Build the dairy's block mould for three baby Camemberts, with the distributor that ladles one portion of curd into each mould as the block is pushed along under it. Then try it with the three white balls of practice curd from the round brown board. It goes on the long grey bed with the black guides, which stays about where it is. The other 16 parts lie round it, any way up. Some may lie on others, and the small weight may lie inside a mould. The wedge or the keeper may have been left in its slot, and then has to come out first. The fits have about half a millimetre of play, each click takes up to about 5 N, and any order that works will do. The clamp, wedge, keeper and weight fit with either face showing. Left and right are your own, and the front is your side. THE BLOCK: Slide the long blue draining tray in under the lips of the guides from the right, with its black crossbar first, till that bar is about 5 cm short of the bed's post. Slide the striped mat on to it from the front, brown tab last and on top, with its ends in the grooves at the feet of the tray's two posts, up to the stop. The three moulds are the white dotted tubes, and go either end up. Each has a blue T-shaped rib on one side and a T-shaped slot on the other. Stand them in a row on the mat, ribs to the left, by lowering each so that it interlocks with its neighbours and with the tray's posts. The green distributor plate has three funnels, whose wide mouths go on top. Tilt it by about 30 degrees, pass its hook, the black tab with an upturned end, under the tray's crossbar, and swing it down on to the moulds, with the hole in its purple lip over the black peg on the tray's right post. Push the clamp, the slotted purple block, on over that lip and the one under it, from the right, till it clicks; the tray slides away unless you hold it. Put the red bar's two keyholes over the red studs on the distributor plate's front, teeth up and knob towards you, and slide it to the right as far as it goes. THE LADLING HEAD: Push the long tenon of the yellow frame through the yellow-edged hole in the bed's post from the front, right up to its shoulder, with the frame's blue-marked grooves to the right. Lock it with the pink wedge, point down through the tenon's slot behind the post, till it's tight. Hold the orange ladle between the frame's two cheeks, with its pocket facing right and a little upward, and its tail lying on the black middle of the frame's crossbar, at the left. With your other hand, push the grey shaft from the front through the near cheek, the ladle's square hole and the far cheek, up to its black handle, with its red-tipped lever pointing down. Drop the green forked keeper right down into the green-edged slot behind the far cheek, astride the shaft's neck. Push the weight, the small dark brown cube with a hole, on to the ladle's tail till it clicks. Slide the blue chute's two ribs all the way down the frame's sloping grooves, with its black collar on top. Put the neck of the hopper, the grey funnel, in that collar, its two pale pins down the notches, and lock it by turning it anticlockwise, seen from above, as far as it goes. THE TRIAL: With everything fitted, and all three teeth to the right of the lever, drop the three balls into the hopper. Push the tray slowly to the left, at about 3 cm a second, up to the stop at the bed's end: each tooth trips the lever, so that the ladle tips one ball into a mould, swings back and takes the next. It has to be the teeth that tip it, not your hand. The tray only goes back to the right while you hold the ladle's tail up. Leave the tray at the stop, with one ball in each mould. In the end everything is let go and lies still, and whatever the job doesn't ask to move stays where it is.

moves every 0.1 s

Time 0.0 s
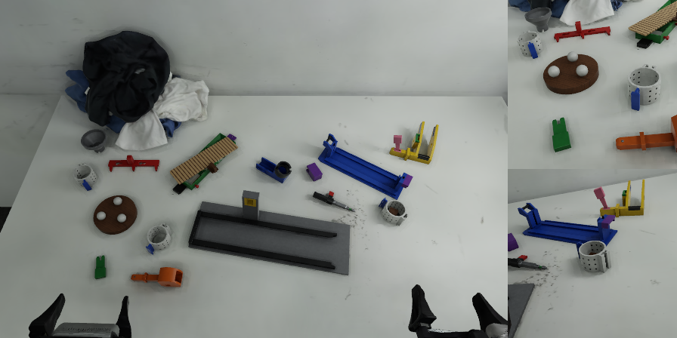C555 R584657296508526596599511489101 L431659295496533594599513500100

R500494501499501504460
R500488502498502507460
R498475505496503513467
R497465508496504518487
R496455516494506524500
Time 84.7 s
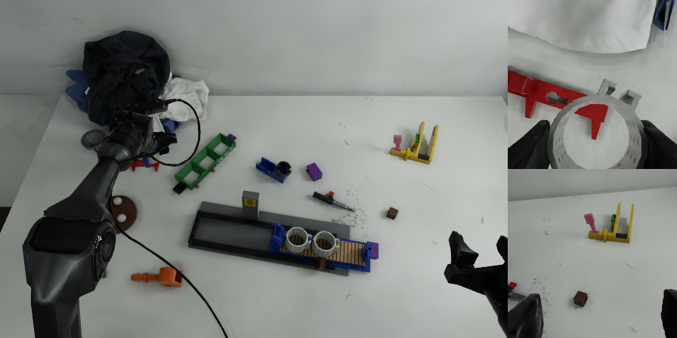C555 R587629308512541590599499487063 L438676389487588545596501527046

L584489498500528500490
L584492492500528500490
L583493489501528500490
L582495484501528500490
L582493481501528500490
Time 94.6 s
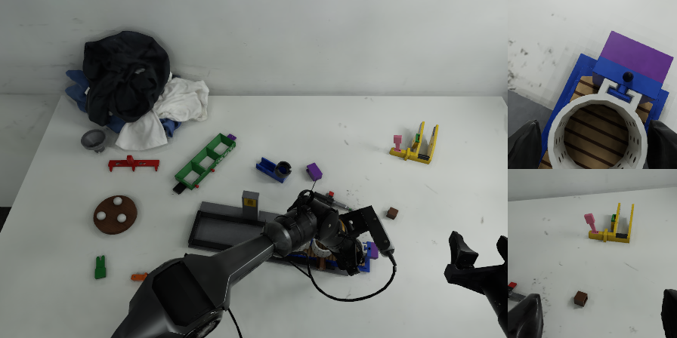C555 R587629308512541590599499487063 L553685327550586512524499403058

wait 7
L495492500
L490486499
L483476501
L479470502500499500500
L473468523502495499500
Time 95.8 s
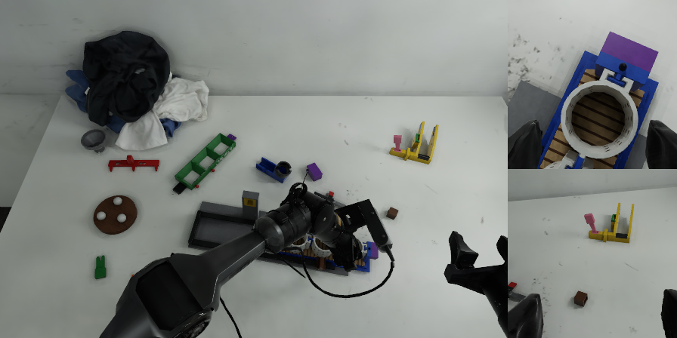C555 R587629308512541590599499487063 L550676328551585513524500403058

L469468542504491497500
L463470557505488497500
L459470564506487497500
L453473563506487498518
L449477560506487499518
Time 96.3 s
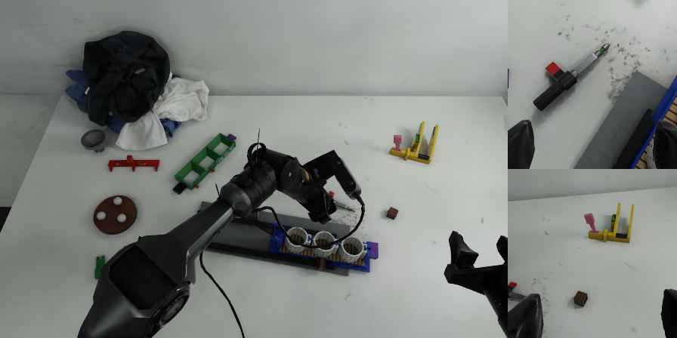C555 R587629308512541590599499487063 L535665351551582527540505409071

L443485555504487501509
L440488552503487502500
L435495547501487503500
L431500544500487504500
L428510537497486505500
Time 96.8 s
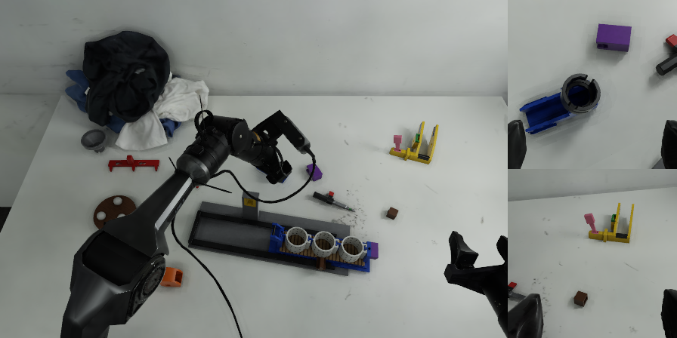C555 R587629308512541590599499487063 L510660371543582538557508418076

L426516531495486505500
L424524524493486506500
L423530518491487506500
L423538509489487506500
L424542503487487506500
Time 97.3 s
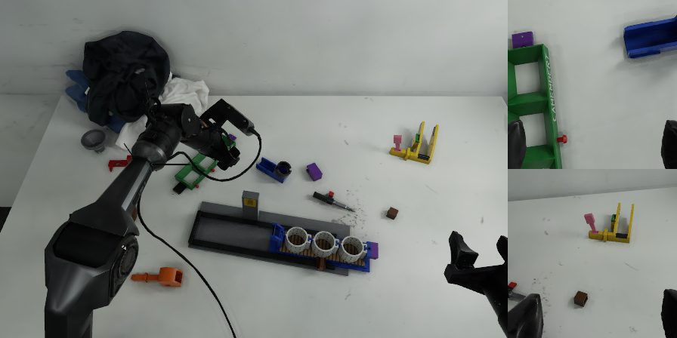C555 R587629308512541590599499487063 L483665380532586539570507429076

L433542497487489505500
L441538494487490504500
L456533493489493503500
L468529494491495503500
L482526496494497502500
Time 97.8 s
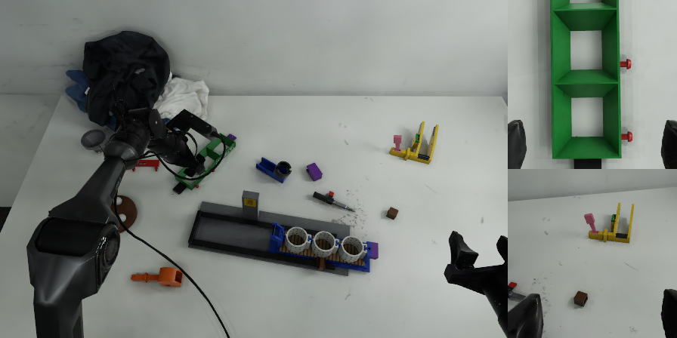C555 R587629308512541590599499487063 L460677380522593531579501439076

L490524498496498501500
L495519499
L496514500
L497509501
L497508501
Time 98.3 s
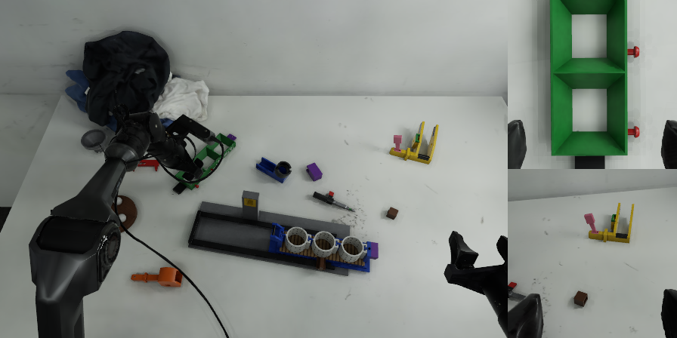C555 R587629308512541590599499487063 L459680379522593528579500439076

L497508501
L497508501
L497507500
L498504500
L499502500
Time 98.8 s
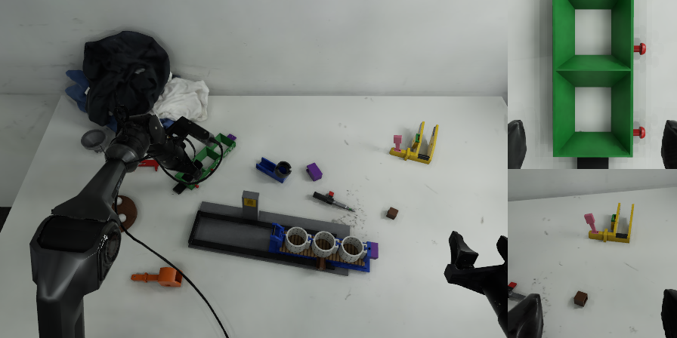C555 R587629308512541590599499487063 L458682379521594528580500440076

hold
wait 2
L500503501
L499506501
L499508502499500499500
L499509501
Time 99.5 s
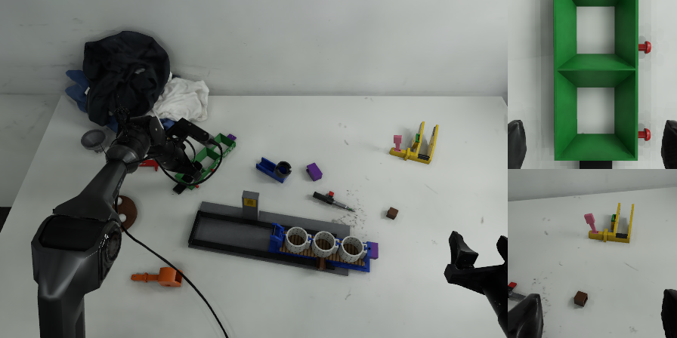C555 R587629308512541590599499487063 L458684379521594527580500440076

L502512502
L506513504
L508515506
L509516507
L508512506
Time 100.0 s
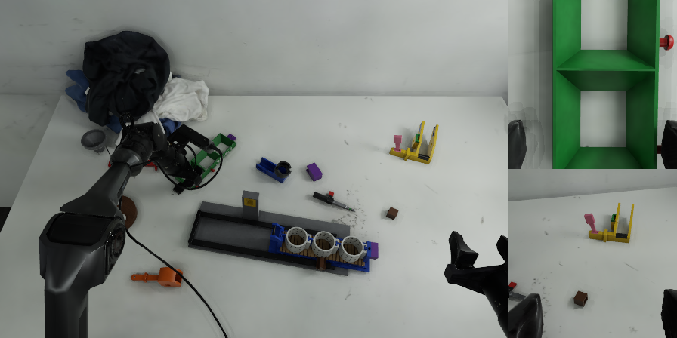C555 R587629308512541590599499487063 L457691380521594526580499440076

L508507505
L508502504
L508499503
L508499502
L507498501
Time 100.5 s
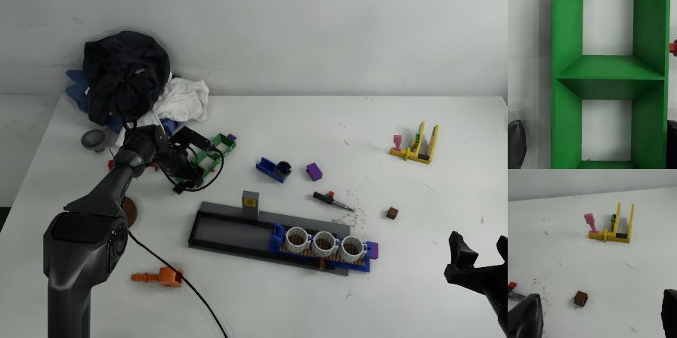C555 R587629308512541590599499487063 L457693381521594527581499441076

L507498501501500499469
L507498501501500499469
L507498501500501499482
L506498501500501499489
L505498500500501499489
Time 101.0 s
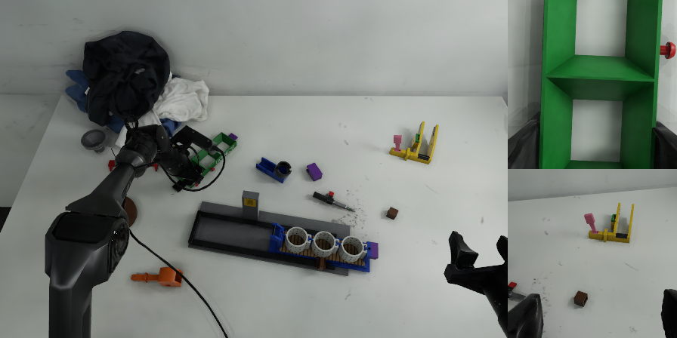C555 R587629308512541590599499487063 L459693382521594527580499440056

L503498499500500500489
L501498499
hold
hold
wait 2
L499491499
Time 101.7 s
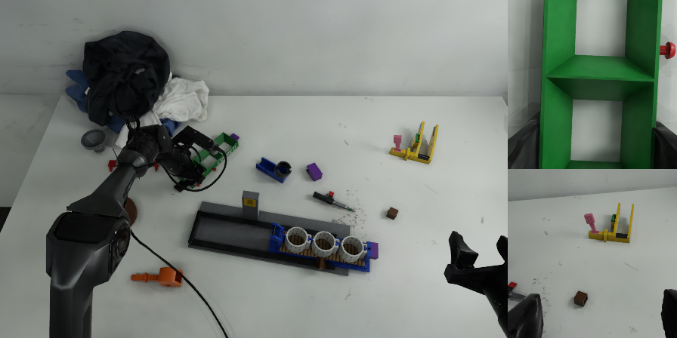C555 R587629308512541590599499487063 L460693382522594527580499440056

L499483499
L505472497500502499490
L511462496501505498490
L534461490503514495490
L556465484505522492490
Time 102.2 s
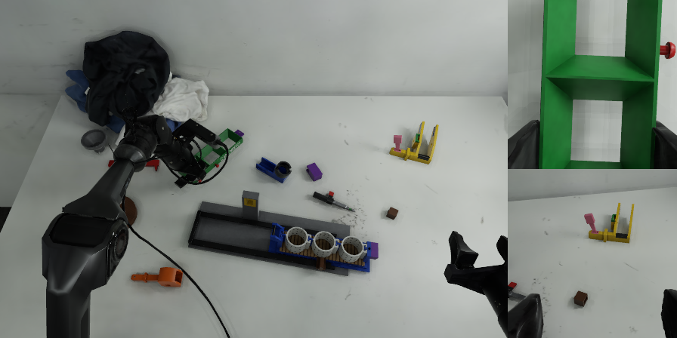C555 R587629308512541590599499487063 L464684379526593525576496435056

L571463482509528489490
L576459481512530488490
L572452482515529487490
L567447484517527487490
L564444482518525487490
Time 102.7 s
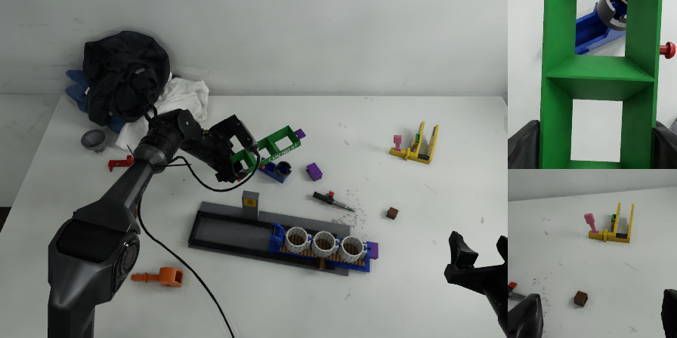C555 R587629308512541590599499487063 L493669372550583523544498410056

L563442481518525487490
L563445474518525486490
L562448468517526486490
L558464455512526486490
L555481445508526487490
